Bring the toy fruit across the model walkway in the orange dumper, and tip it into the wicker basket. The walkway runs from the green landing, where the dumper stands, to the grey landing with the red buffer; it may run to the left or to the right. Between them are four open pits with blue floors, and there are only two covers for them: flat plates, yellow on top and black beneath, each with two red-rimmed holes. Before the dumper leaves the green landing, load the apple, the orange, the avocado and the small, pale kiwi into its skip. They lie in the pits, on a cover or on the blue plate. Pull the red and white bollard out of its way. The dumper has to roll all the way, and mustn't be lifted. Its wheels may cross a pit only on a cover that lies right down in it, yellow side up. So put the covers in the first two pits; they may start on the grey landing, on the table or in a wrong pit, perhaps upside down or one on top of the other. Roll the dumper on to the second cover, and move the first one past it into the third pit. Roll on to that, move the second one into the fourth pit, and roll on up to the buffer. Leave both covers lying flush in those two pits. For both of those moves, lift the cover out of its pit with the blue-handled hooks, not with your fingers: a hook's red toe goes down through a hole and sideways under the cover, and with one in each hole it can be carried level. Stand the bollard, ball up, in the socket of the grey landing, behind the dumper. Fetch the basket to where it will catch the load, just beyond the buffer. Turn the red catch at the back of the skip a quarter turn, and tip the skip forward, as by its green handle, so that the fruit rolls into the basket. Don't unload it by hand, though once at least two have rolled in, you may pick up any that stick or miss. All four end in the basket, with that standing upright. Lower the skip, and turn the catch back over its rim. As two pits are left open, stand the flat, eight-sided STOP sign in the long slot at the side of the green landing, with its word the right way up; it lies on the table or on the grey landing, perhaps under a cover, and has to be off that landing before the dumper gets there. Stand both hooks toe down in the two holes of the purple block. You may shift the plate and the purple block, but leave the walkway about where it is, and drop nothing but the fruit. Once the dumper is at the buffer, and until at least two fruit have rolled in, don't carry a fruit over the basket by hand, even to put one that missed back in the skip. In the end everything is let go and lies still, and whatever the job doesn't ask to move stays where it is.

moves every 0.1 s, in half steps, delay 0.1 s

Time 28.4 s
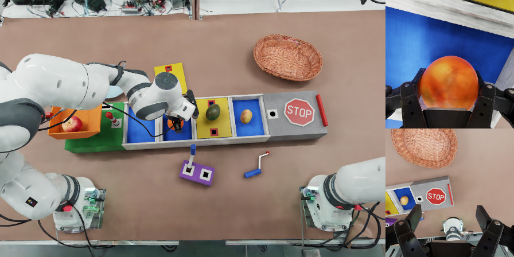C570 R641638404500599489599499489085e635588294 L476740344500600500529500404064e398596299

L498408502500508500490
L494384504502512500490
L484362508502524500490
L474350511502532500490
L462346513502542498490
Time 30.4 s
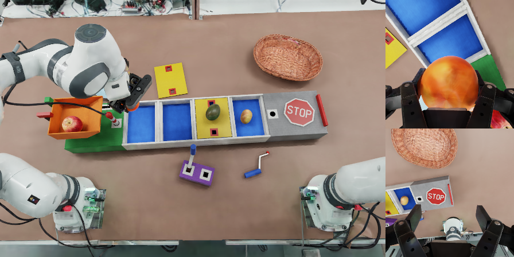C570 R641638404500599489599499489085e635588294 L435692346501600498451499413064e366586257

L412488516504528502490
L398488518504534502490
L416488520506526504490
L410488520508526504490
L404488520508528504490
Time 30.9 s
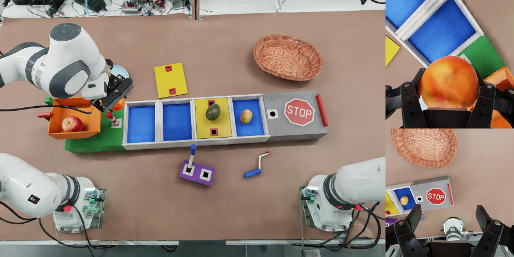C570 R641638404500599489599499489085e635588294 L422692346503600497438500422064e361587251

L391488522506534506490
L410486520506526504490
L408486520506526504490
L402486520508528506490
L389486522508534506490
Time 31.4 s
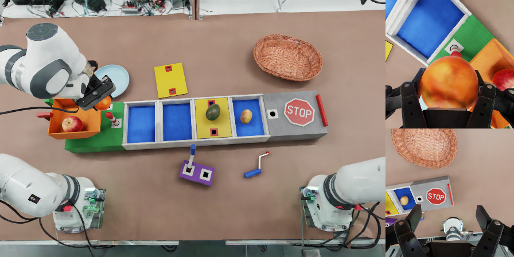C570 R641638404500599489599499489085e635588294 L408692347503600497426500433064e356589246

L410486520508526506490
L406484518506526506490
L402484518506528506490
L388484519506532506490
L408486518506524506490
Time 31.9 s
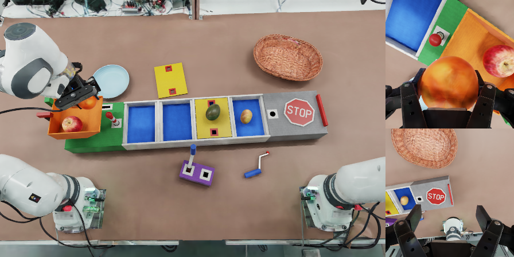C570 R641638404500599489599499489085e635588294 L393692348503600497415501448064e352592242

L404486516506526506490
L400488516508528506490
L386488517508532506490
L406486516506524506490
L410504514506522506490
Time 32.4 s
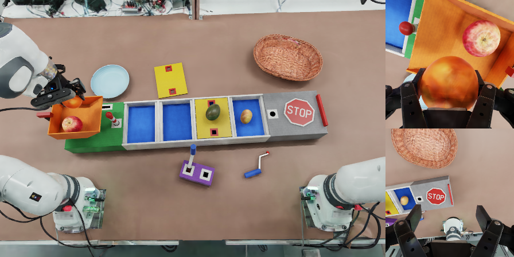C570 R641638404500599489599499489085e635588294 L379693349504600497407503462064e349594239

L416520514506522508490
L430520514506516508490
L444532517508510508490e484504506
L456536519508506508490e484500512
L466538521508506508490
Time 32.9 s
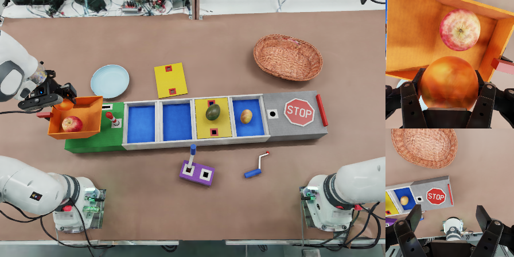C570 R641638404500599489599499489085e635588294 L371699348503600497405502470064e347595238

L474526521506504506490
L475520523506504508490
L473516525506502508490e490494522
L473516527506502510490e489494526
L475518527506502510490
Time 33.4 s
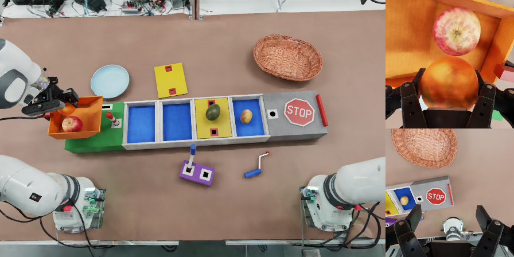C570 R641638404500599489599499489085e635588294 L370704347504600498404503472064e344595239

L477516527506500510490
L475516527506498510490
L473516529504496510490
L471512529504496510490
L471508531504496512490e499488532
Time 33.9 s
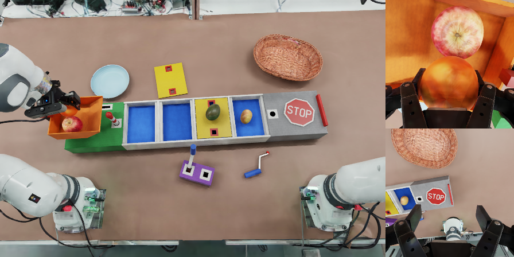C570 R641638404500599489599499489085e635588294 L371708347506600498404505474064e342595240

L471504529504496512490e499490530
L473502529504496512514
L473500527504496512514
L471498527504496512514
L471498527504496512509
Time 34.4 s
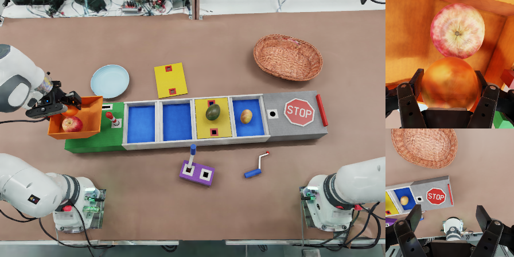C570 R641638404500599489599499489085e635588294 L371708347505600498404505474078e341595241

L471498527504496512500
L471498527504496512500
L471498527504496512500
L475498525502496510500
L482496522502498506500
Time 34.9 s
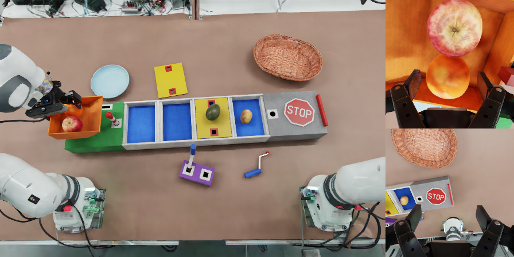C570 R641638404500599489599499489085e635588294 L369708349502600500404502473078e341595241

L488496516
L492498512
L494496510
L494496508
L494496508
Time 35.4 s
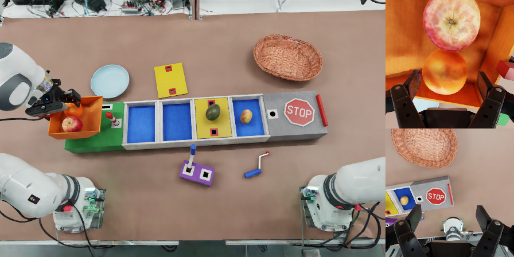C570 R641638404500599489599499489085e635588294 L368708350501600500404501472078e342594243

L494496508
L496496508
L496496508
L496496506
L496498506
L496498504
L496498504
L496498504
L498498504
L498498504
L498498504
L498498504
L498498504
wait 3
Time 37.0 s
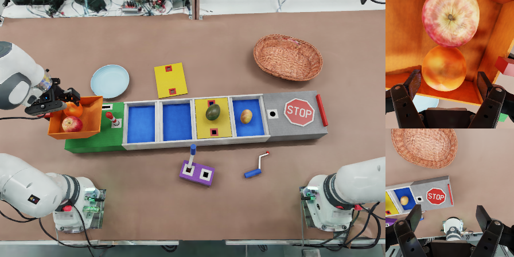C570 R641638404500599489599499489085e635588294 L367708351500600500404501472078e342594243

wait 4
L500470498
L500440498
L510404496500496500500
L524374495500492498500
L566366491502476496500
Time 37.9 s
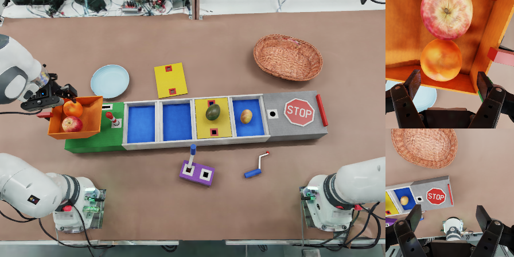C570 R641638404500599489599499489085e635588294 L366700353497600499404497471078e342594243

L598370490502462494500
L614408497502460494500
L614444505500462494500
L606472512498464496500
L574490510494472496500
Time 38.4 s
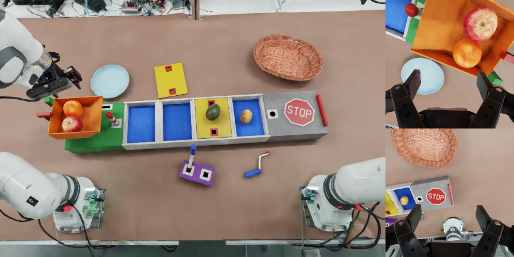C570 R641638404500599489599499489085e635588294 L384683355499600502413501450078e344594243

L574498520494472498500
L581500528496472496500
L595500534498468496500
L579500526498474498500
L583500528496474498500
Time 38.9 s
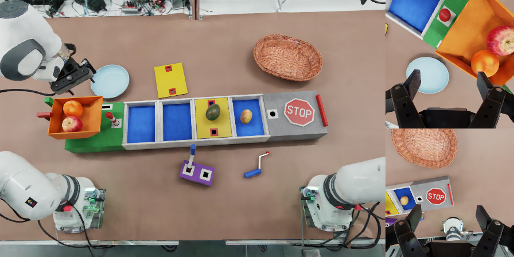C570 R641638404500599489599499489085e635588294 L397683360499600502423500436078e350589251

L587498530496472496500
L595498534496468496500
L577498526498474496500
L581500526498474496500
L587498526498470496500
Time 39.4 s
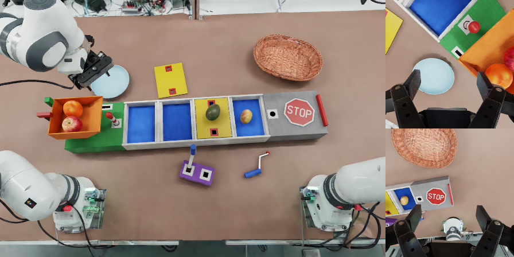C570 R641638404500599489599499489085e635588294 L410683365498600501435500424078e358586261

L597496528498466494500
L582496522496474494500
L586498520496474494500
L590500518496470494500
L600498518496466494500
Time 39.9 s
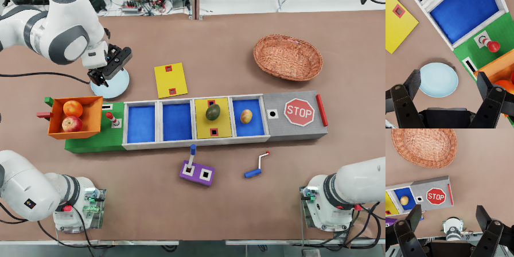C570 R641638404500599489599499489085e635588294 L424683369498600501449500414078e366585269

L584498514498472496500
L588498510496472496500
L592498506496470494500
L602496502496466494500
L582496500496474494500
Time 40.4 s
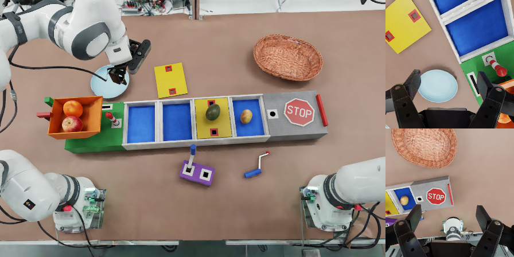C570 R641638404500599489599499489085e635588294 L439683372498600502466501406078e373585276

L584496494496472494500
L586496490496470494500
L596494486496464494500
L580494486496472496500
L582494482494472496500
